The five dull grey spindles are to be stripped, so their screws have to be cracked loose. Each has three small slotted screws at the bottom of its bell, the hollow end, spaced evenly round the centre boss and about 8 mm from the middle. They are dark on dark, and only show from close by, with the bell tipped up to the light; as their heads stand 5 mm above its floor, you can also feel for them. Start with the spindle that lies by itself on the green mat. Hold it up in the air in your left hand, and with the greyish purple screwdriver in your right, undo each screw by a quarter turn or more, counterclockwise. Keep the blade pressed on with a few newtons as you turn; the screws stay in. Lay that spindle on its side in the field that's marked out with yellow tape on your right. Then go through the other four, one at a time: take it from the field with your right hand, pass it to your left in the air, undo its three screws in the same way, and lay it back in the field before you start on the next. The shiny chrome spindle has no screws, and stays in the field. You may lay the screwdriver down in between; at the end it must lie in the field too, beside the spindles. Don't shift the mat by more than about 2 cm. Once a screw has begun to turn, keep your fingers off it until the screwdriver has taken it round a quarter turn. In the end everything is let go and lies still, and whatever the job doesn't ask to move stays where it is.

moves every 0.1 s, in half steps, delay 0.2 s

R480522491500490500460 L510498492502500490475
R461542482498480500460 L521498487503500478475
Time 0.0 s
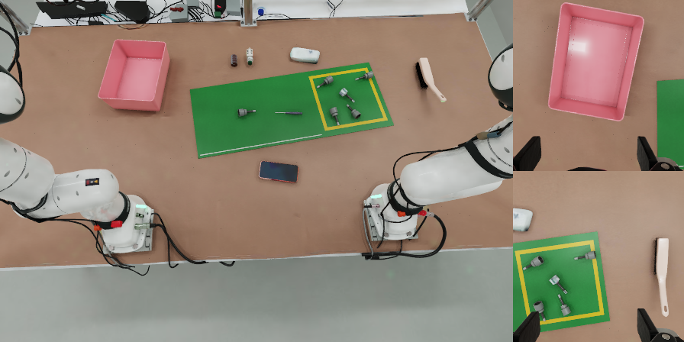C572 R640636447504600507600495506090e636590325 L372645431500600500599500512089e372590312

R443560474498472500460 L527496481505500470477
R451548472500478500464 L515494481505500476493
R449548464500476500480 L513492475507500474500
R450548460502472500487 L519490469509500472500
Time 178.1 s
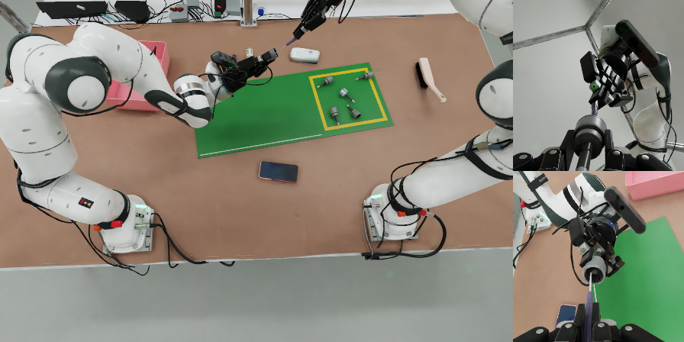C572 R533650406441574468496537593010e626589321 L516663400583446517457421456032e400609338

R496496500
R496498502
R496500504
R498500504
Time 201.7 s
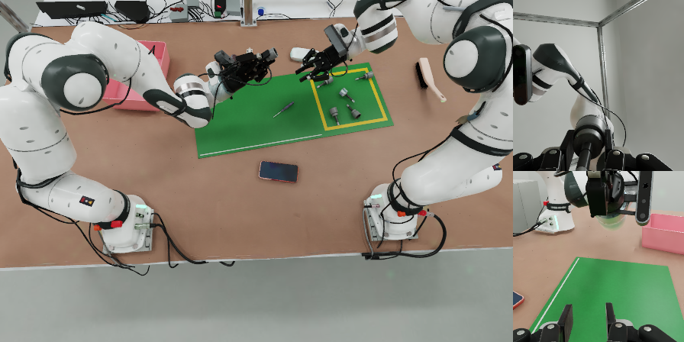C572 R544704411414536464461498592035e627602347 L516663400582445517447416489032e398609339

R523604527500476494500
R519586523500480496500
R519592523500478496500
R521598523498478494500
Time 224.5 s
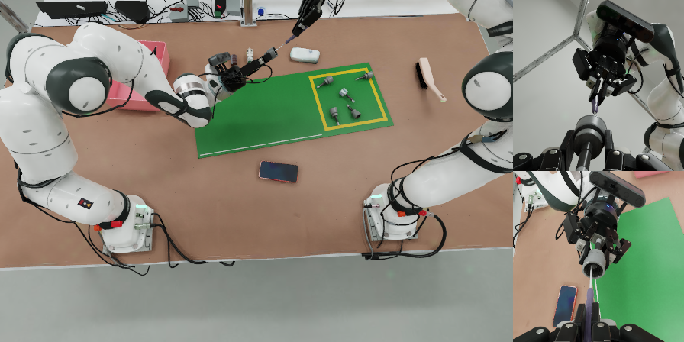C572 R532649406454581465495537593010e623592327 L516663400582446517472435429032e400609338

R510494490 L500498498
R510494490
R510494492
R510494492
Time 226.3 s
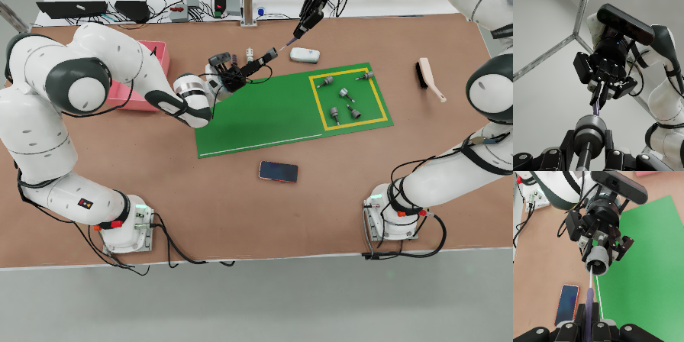C572 R533649405454581465496537593010e624591325 L516663400583446517472436429032e400608337

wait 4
R500502502
R500504504
R498506502
R498506502
R496508502
R496508502
R496510504
R496510504
R494510504
R494508506
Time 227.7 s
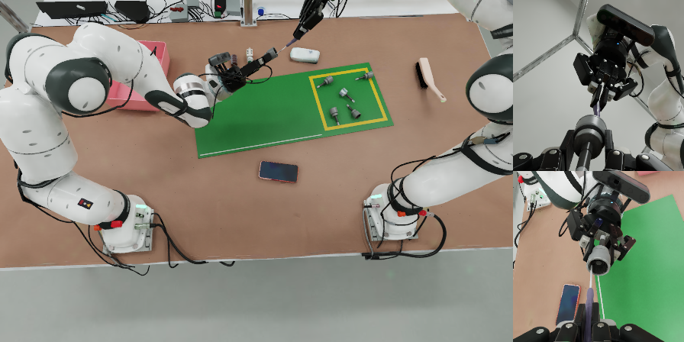C572 R533650404454581464495538592010e623591325 L516663400583446517472436429032e400608337

R494508506
R494508506
R494508506
R494506506
R496506506
R496504504
R498500504
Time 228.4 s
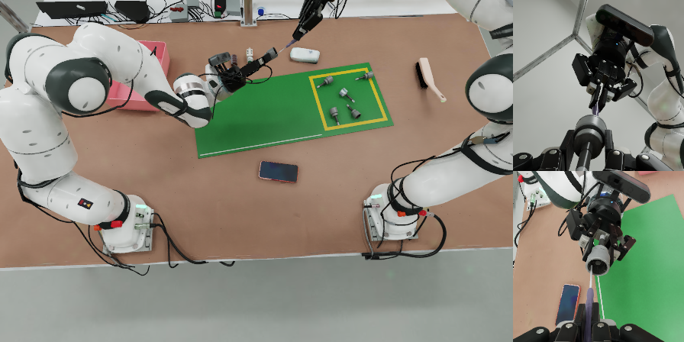C572 R533651404454581464495538592010e623591326 L516663400583446516472436429032e400608337

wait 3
R504496502
R510492502
R514486503
R516482505
R514480503
R512480501
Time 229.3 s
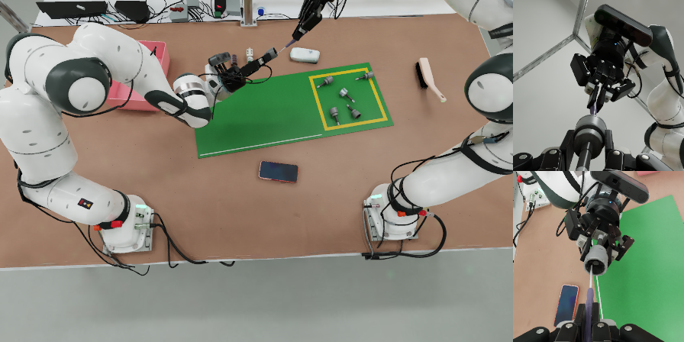C572 R533651405454581465495537593010e623591326 L515663400583446517472436429032e400608337

R508482496
R506486494
R506488494
R504488494500500500491
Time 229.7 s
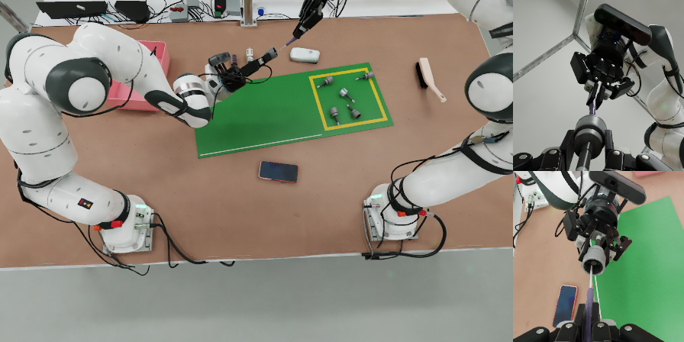C572 R533650406453581465495537593010e623591326 L515663400582446516472436429032e400608337

R504490492
R504492492
R504492492
R504494492
R502494492
R502496492
R502496492
R502496492
R502496492
R502496492
R502496492
R502496492
R502496492
R504498494
R504500496
R504502498
hold
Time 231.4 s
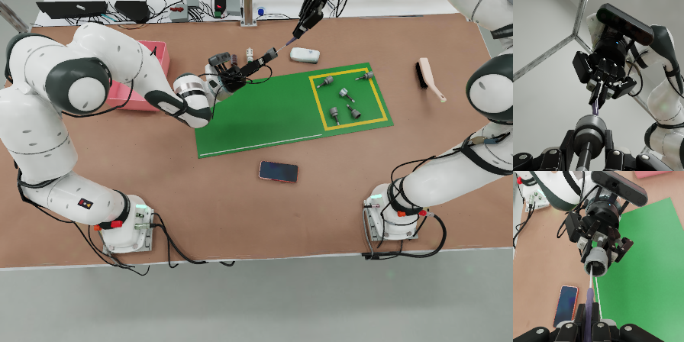C572 R533649405453581465495536593010e624591325 L516663400582446516472436429032e400608337

hold
hold
hold
hold
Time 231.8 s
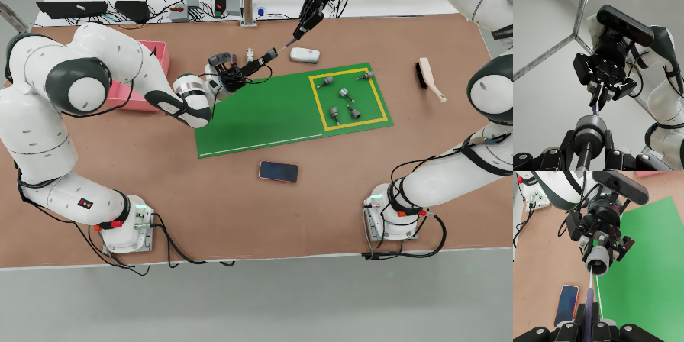C572 R533650405453581465495537593010e624591325 L516663400582446516472436429032e400608337

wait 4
R496498500
R494498500
R494500500
R494500500
R494502502
R494504502
R494504502
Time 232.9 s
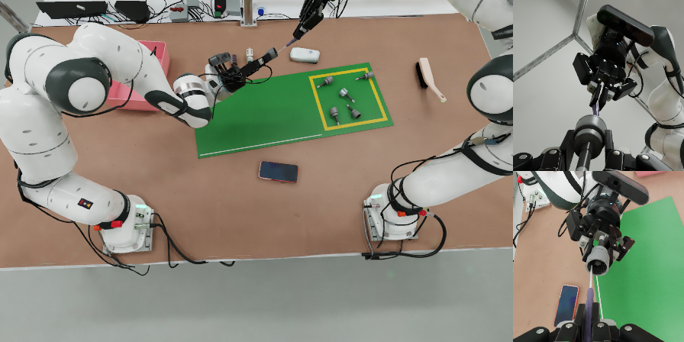C572 R533650404453581465495537593010e624591325 L516663400583446516472436429032e400608337

R494506504
R494506504
R494506504
R494506504
R496506504
R496506504
R496504504
R496504502
R496502502
hold
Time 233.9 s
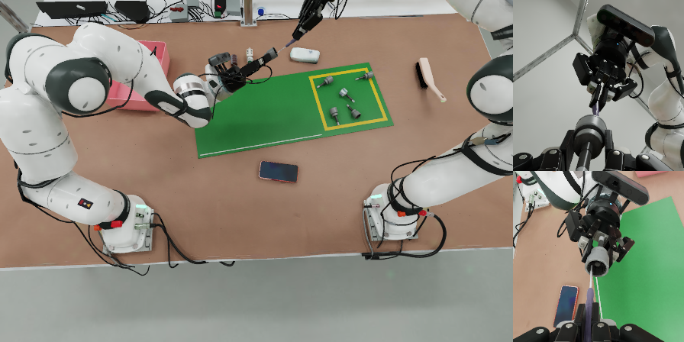C572 R533650404453581465495537593010e624591325 L516663400583446516472436429032e400608337

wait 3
R504496502
R508492502
R512488504
R516484505
R516482503
R514482503
R510482500
R508484498
R508486496
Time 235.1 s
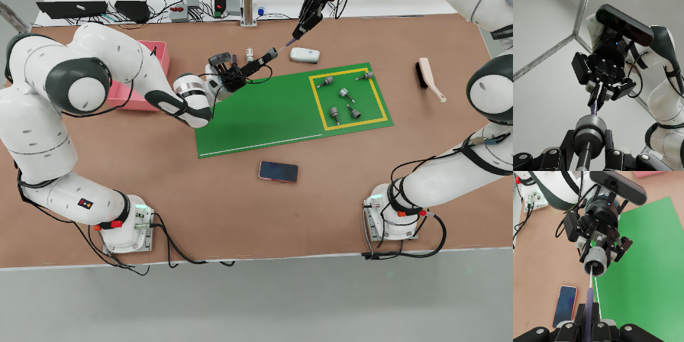C572 R533650405453581466495536593010e624591325 L516663400583446516472436429032e400608337

R506488496
R506490496
R506490494
R504492494
R504492494
R504494494
R504494494
R504494494
R504494496
R504494496
R504494496
R504494496
R504494496
R504494498
R504496498
R502496500
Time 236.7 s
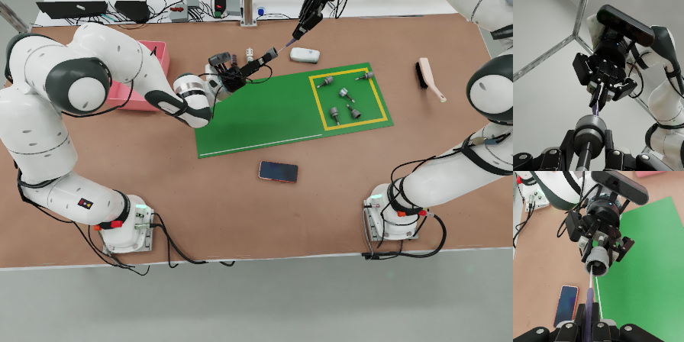C572 R533650405453581465495537593010e624591325 L516663400583446517472436429032e400608337

hold
hold
hold
hold
